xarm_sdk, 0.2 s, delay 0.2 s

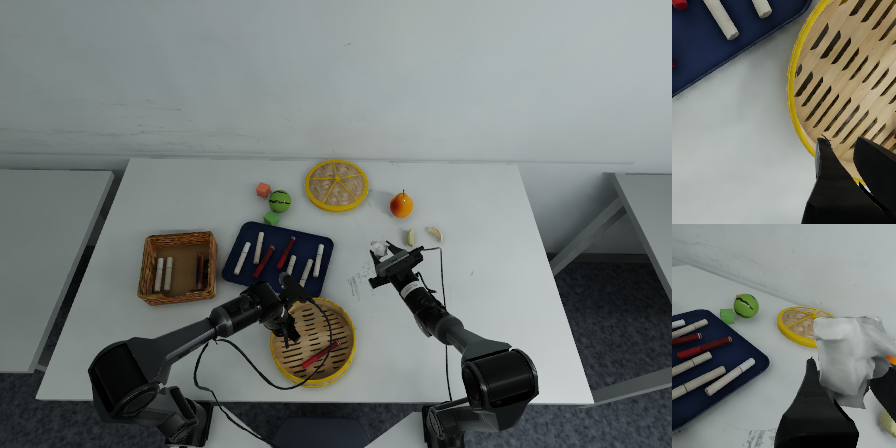R 376 -155 181, 87 44 -24, 48 -86 16, 43. L 203 92 118, 13 -4 -99, -67 -74 -5, 24. Camera -103 -31 1045, 54 -1 -84, 1 -100 2
right.set_servo_cartesian([375.8, -155.4, 181.1, 146.2, -73.5, 61.6])
right.set_gripper_position(369)
left.set_servo_cartesian([203.4, 92.0, 118.3, -176.9, -7.0, -42.7])
left.set_gripper_position(201)

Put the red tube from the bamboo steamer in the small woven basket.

right.set_servo_cartesian([375.9, -155.3, 181.1, 146.3, -73.6, 61.5])
right.set_gripper_position(324)
left.set_servo_cartesian([170.8, 25.4, 114.6, -178.8, -7.4, -50.6])
left.set_gripper_position(197)
